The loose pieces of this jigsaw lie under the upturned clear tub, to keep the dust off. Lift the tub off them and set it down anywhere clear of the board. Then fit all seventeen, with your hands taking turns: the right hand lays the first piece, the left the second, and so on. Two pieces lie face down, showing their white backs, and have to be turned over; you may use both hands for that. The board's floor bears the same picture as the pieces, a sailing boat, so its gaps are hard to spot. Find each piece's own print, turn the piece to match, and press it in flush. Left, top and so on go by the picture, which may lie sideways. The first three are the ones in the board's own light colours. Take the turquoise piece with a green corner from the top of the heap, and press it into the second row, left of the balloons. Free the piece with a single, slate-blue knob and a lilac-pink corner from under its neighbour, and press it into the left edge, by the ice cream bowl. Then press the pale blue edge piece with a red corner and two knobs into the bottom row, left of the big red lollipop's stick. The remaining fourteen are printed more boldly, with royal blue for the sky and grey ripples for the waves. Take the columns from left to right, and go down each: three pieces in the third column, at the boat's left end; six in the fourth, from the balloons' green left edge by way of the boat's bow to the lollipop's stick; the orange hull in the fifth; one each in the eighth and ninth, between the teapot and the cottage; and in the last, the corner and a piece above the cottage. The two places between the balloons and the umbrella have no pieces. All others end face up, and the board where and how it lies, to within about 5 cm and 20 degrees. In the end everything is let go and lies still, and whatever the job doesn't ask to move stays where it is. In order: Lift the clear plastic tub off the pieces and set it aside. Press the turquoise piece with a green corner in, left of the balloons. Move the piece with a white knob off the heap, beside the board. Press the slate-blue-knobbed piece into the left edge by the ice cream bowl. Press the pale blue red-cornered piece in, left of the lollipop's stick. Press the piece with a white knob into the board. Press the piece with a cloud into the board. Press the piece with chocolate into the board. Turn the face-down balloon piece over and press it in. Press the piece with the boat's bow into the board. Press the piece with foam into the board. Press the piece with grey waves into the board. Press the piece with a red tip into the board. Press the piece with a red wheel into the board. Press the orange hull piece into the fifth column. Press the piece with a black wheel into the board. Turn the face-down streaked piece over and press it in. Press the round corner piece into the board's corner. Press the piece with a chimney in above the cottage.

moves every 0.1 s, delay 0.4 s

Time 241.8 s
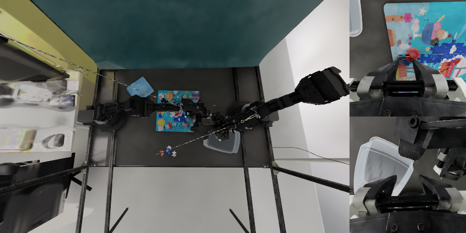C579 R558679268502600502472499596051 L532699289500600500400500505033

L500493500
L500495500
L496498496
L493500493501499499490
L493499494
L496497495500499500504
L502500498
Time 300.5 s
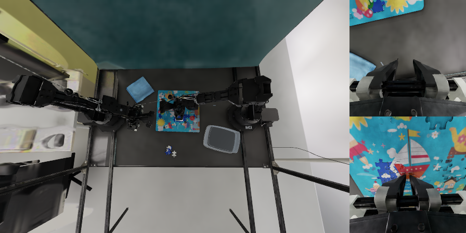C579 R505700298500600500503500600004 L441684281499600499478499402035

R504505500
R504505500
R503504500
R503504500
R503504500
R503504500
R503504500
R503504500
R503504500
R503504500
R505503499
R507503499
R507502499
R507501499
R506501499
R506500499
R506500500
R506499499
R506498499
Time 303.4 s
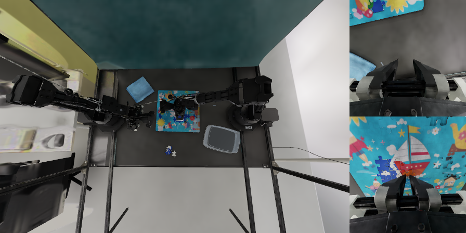C579 R506700298502600500503500600010 L441684281499600499478499402035

R501495500
R500495500
R500495500
R500495500
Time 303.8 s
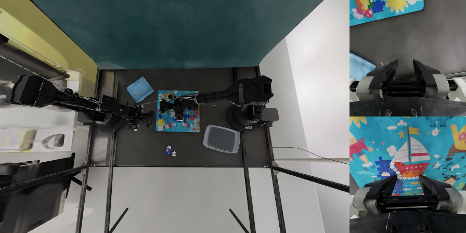C579 R506700298501600500503500600051 L441684281499600499478499402035

R501496500
R501497500
hold
hold
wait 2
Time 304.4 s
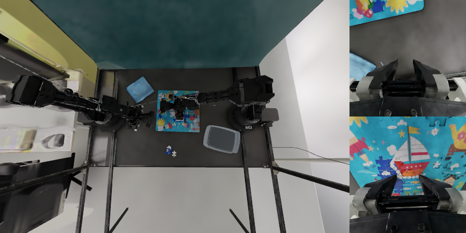C579 R506699298501600500503500600051 L441684281499600499478499402035

L509501490500505500500
L519503480500509500500
L536503462500516499500
L547503448500521498500
L553503440500521498500
L555503438500519498500
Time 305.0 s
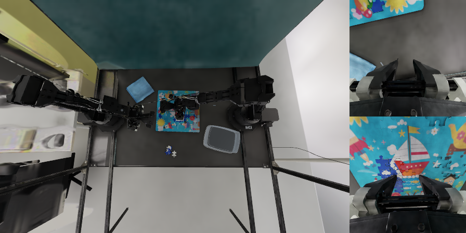C579 R506699298501600500503500600051 L442684280498600499477499403035

L556503439500517498500
L555502439500516498500
L554502439500514498500
L553501439499513498500
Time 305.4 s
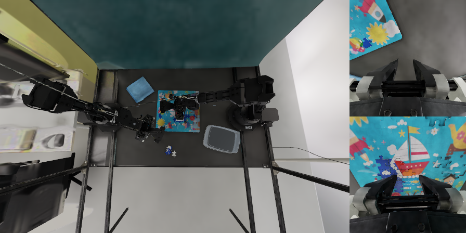C579 R506699298501600500503500600051 L457687263498600500457499410035

L545506448499510498500
L537510457499508498500
L522514473499505498500
L511513485499503497500
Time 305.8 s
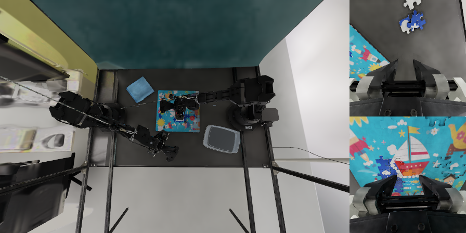C579 R506699298501600500503500600051 L474690246498600501444499417035

L505505492499502497500
L504497493499502497500
L502493494499502498500
L502492494499502498500
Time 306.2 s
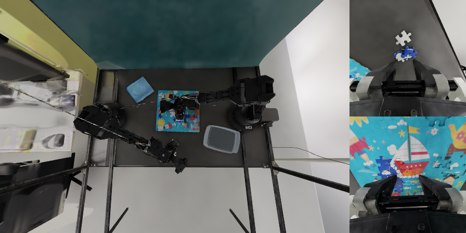C579 R506699298501600500503500600051 L486697232497600501437499423035

L502491494499502498500
L502491494499502498500
L502491494499501498500
L502493495
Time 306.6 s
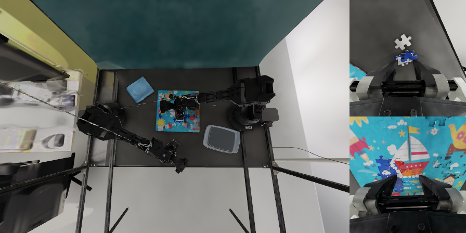C579 R506699298501600500503500600051 L487700231497600501436499423035

L502494498
L502495499
L502495500
L501497500
L501498500
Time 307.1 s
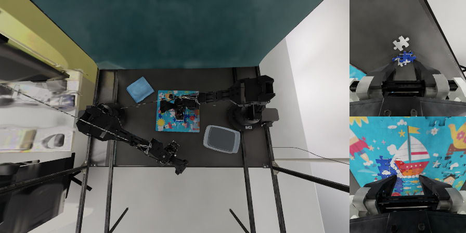C579 R506699298501600500503500600051 L487699230498600501435499424035

hold
hold
hold
hold
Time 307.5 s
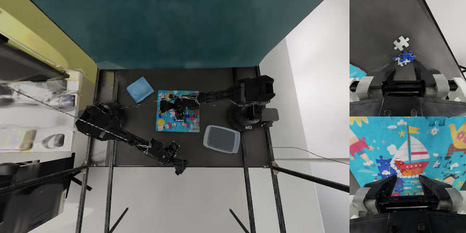C579 R506699298501600500503500600051 L487698230499600500435499424035

hold
R499503500500500500460 L500503501
R499506500500500500460 L500505502
R499506499500500500469 L501509502
R500506499500500499487 L500514503
R501508499 L498514503
R501510499 L495513503
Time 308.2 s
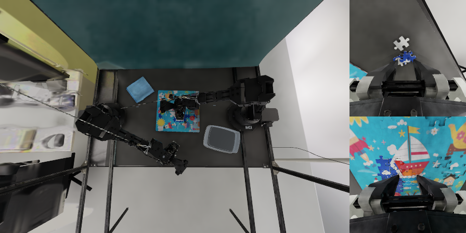C579 R506699298501600500503500600039 L487698230499600500435500424035

R501510499 L495513504
R501508499 L494513505
R501503499 L495512504
R501499499 L494512504
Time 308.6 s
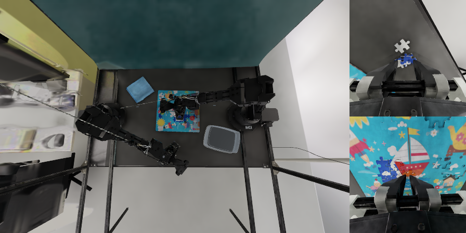C579 R506699298500600500503500600004 L489698229502600499435500424035

R501498499 L496510503
R499498499 L498506502
R498498499 L499503502
R498498499
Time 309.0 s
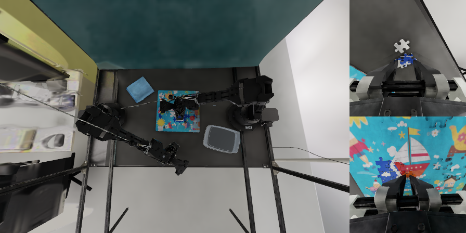C579 R506700298500600500503500600004 L488699229501600499435500424035

R498498500
R498498500
R498498500
R497498500
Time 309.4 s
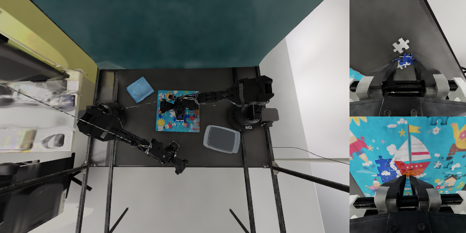C579 R507700297502600500503500600004 L487701230499600500435500424035

R497498500
R499499500
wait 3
R501487501 L500500499500500499483
R502475500 L500500499500500499483
R522466499500501501532 L499501500500500500490
R542463497500502501532 L499500499500500500494
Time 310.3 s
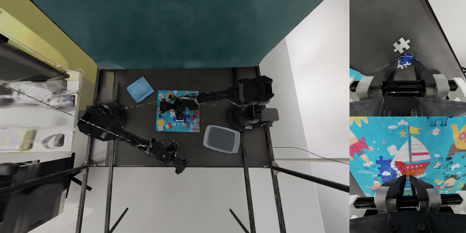C579 R506699297501600500503500600004 L487701230499600500435500424035

R561468496500502499520 L500488501500499500494
R570474495 L500475502500498500494
R573479495500502498500 L502470521499483499504
R572481495500502498500 L508467539499468497500
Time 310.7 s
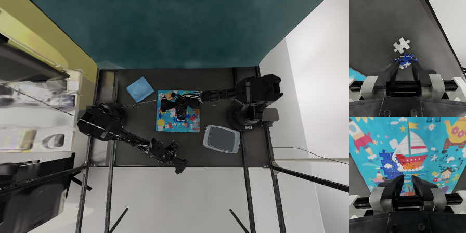C579 R510691297500600500503500600023 L487701230499600500435500424025

R563486496500502497500 L510477556499457497500
R554490496500501496500 L509488565499452498500
R540495497499501496500 L507493564499451499500
R532498498499501496500 L507494562499452498500
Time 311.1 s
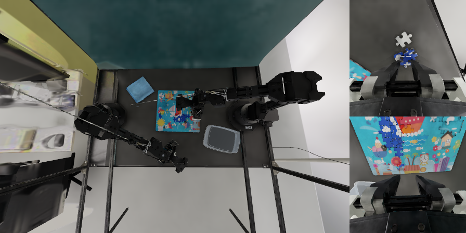C579 R532679296499600500506500600034 L486697234498600501445500417025

R520503498499501497500 L507494561499452498500
R511506499500501497500 L507494560499452498500
R506508499500500496500 L507495561499452498500
R505508500499500496500 L507495560500452498500
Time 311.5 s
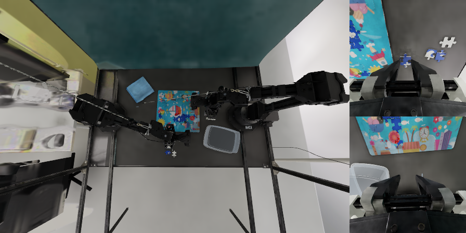C579 R548673295499600500507500600034 L489694256498600500502500400025

R505508500499500496500 L507496561500452498500
R505508500500500497500 L506496561500452499500
R504506500 L507496561500453499500
R502504500 L508497561500454499500
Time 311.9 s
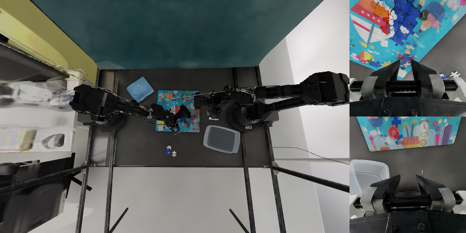C579 R551672294499600500508500600034 L491694277499600500560500420025

R501503500 L512503554500466499500
L515508547500477499500
L515509533500489499500
L514509522500496499500
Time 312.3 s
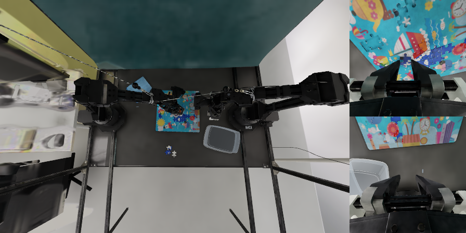C579 R552673294501600500508500600034 L493694296500600500593500462025

L510504511
L507500504
L505497502
L504497502
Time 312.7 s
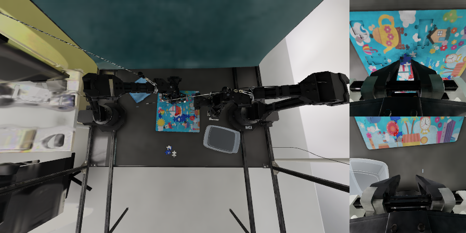C579 R552674294502600500508500600034 L497697314500600500600500495025

L504497502
L503497501
L501499501
hold
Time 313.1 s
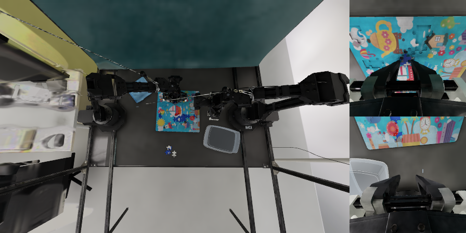C579 R552674294502600500508500600034 L498698315500600500600500496025

hold
L503503504
L506508509501500500500
L505508507
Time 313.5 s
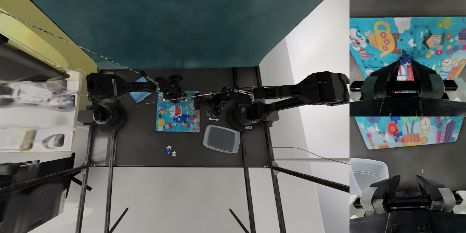C579 R552674294502600500508500600034 L499698316501600500600499496025

L502504504
hold
hold
hold
L500500500501500500514
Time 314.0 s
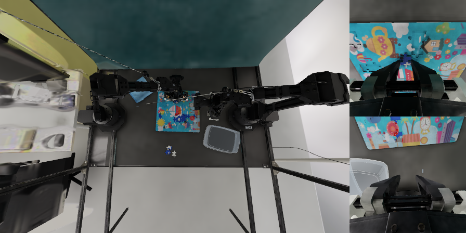C579 R552674294502600500507500600034 L500700318501600500600499496025

L500500500501500500510
L500500500500500500505
hold
hold
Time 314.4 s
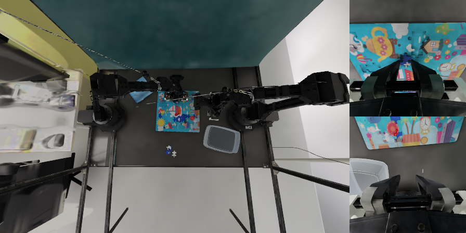C579 R552674294502600500508500600034 L500700318501600500600499496027

hold
hold
hold
hold
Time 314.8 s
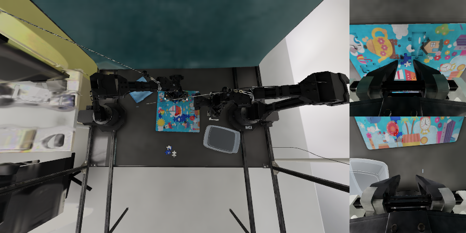C579 R552674294502600500508500600034 L500700318501600501600499496035

hold
L500500499500499500472
L501499498499499500472
L501499498499499500485
L501500499
L500503500
L500505500
L499504500
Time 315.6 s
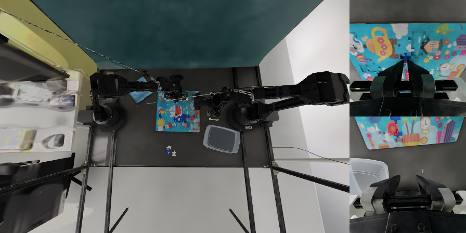C579 R552674294502600500508500600034 L500700318501600500600499496005

L500502500
L499497500
L499493500
L499480497
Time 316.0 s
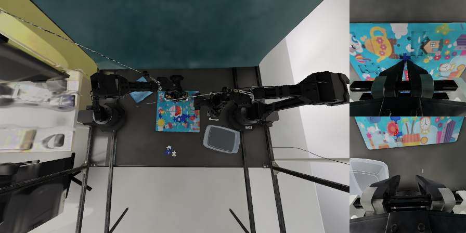C579 R552674294502600500508500600034 L500700318501600500600499496003

L500467495
L501467469501500499531
L500474443501501498531
L499484421501504499518
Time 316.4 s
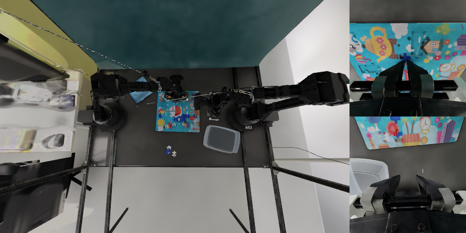C579 R552674294502600500508500600034 L500700318500600500600500496003

L496492413500505500500
L494495415500504500500
L493495418
L493495419500503499500
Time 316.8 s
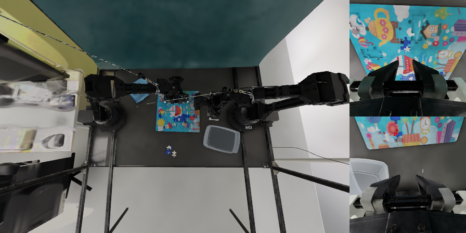C579 R552674294502600500508500600034 L500693311500600500600500499031

L493496419500503500500
L494495418
L495498418
L495499419
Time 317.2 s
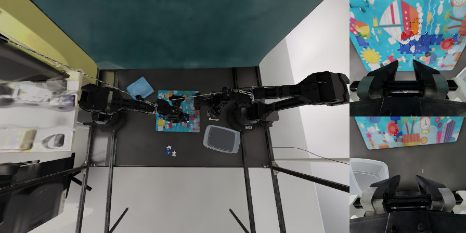C579 R552674294502600500508500600034 L499692281500600500600500495033

L495500420
L495506433
L495513446
L497519470
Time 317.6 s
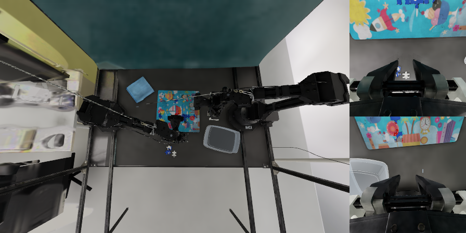C579 R552674294502600500508500600034 L498690249500600500600500494033

L499521488
L501513498
L501505501
hold
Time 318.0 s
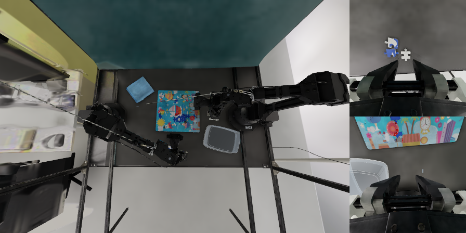C579 R552674294502600500508500600034 L496694226500600501600500492033

L499501502
L499501502
L499501502
L499501502
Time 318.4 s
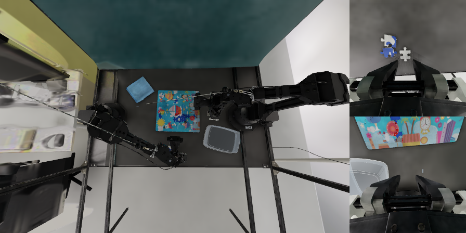C579 R552674294502600500508500600034 L496698224500600501600500492033

L499501502
hold
L499504502
L499508504501499500500
L499512503
L499514502
L499510501
L500505501
L500503501
L500502501
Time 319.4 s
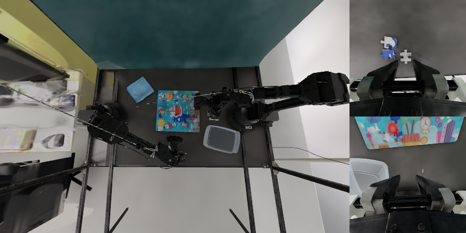C579 R552674294502600500508500600034 L496700225500600501600500493033

L500502501
L500502501
L500502501
L500502501
L500502501
L500502501
L500502501
L500502501
L500502501
L500502501500500500485
L500502501500500500485
L499502501500500500491
L499502501500500500493
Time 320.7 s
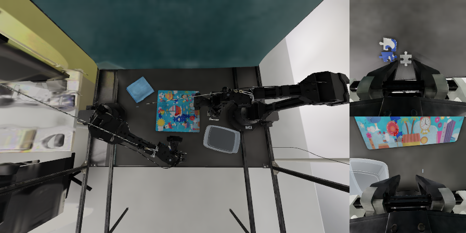C579 R552674294502600500508500600034 L496702225500600501600500493033

L499501501500500500493
L499502501500500500493
L499502501
hold
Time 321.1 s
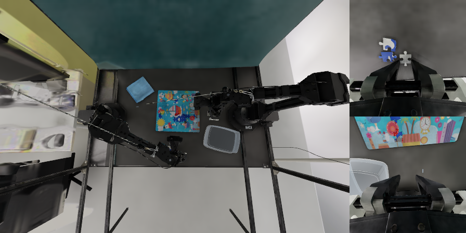C579 R552674294502600500508500600034 L496702225501600501600499493026

L499490502
L499478502
R492498500500499509515 L496464518495500490490
R485497499501499518515 L496451531489501479490
R472493497502498533509 L497447547485500466504
R464490495503497543500 L495454558485499461500
R457488495503496550500 L494460562487498457490
R455487495503496553500 L495463562490497455490
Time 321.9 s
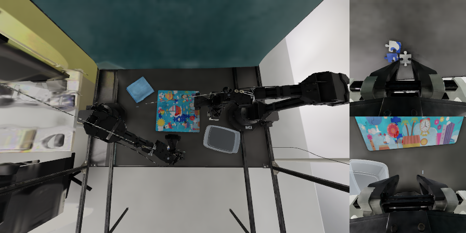C579 R551674294496600501507500600044 L494697228505600499600495493026

R456487495502497550500 L500465562494496452504
R469489496501498536500 L501476539498497468500
R472491496501499532500 L503476540500495467490
R478493497500499525500 L501485523500497479490
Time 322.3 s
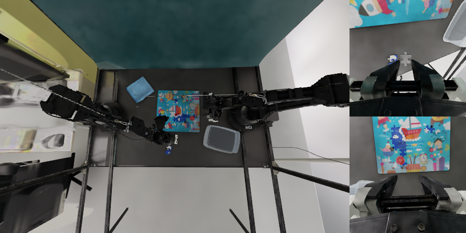C579 R538672293447585502504500600048 L492683249549586484587450500026

R474493497500499528500 L508480535502494471504
R478494498500499524500 L507487525502496480500
R473493497500498528500 L509484535504494472490
R478494497500498524500 L506491524503497481490
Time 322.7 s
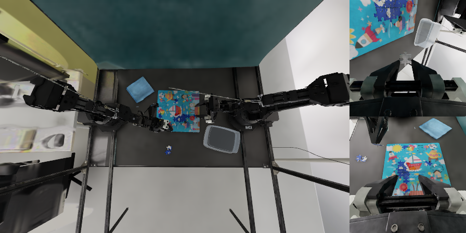C579 R527669291417555502501499600048 L492676264578560484562421505026

R471493498500499522500 L507489528505495478504
R462491498499499522500 L508489530506494476500
R464491499499500516500 L507489528506494477490
R471494499500500508500 L504492524505494483490
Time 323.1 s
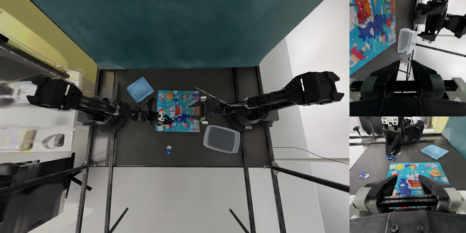C579 R517667290403523500499499600048 L496669276595531491532405507026

R483495500500500503500 L502496512504497491504
R492496499 L501499504503499496500
R497497500 L501500500502500498490
R497496500
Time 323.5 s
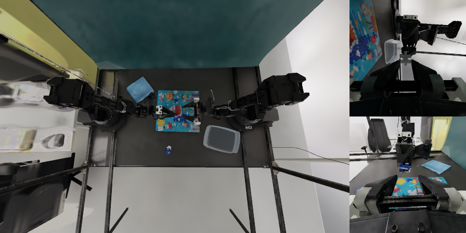C579 R506665289400503498498500600048 L498665286600506499506400503026

R497496500 L501499500502499499504
R497496500
R499497500 L501499500501500499490
R499498500
